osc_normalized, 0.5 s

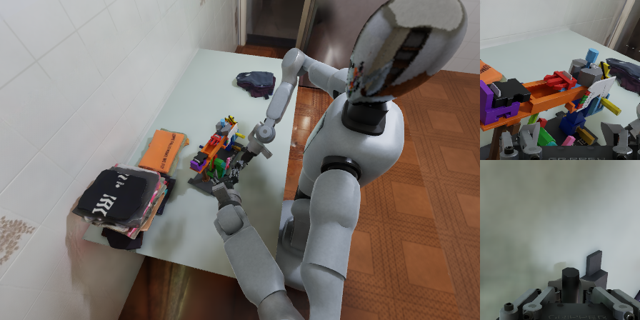R 397 26 45, 39 63 -67, 9 70 70, 18. L 383 106 269, 48 -79 -38, -74 -60 30, 67. Camera 134 540 1041, 21 -53 -82, -93 -38 0

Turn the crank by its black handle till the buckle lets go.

[-0.011, -0.092, -0.026, 0.000, 0.000, 0.000, 1.00, 0.000, 0.000, 0.000, 0.000, 0.000, 0.000, -0.32]
